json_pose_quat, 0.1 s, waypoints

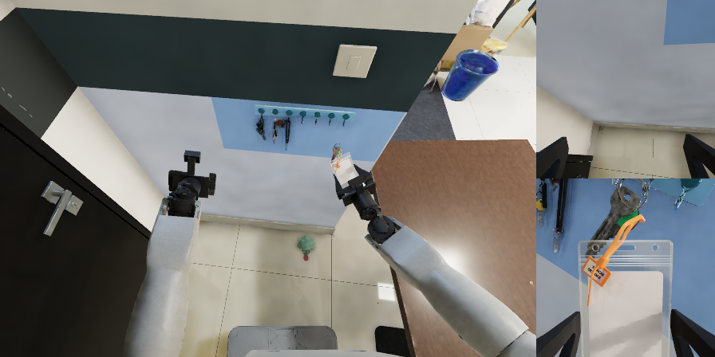R 599 -186 222, 95 30 -10, 31 -89 33, 67. L 595 292 214, 78 9 -62, -2 -98 -17, 89. Base. Camera 161 58 941, 50 0 -86, 0 -100 -1
{"right": {"position": [0.599, -0.186, 0.222], "rotation": [0.012, 0.703, 0.236, 0.671], "gripper": 0.067}, "left": {"position": [0.595, 0.292, 0.214], "rotation": [0.074, -0.899, 0.048, -0.429], "gripper": 0.089}, "base": [0.000, 0.000, 0.000]}

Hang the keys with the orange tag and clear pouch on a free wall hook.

{"right": {"position": [0.609, -0.166, 0.222], "rotation": [0.023, 0.702, 0.210, 0.680], "gripper": 0.061}, "base": [-0.001, 0.000, -0.001]}
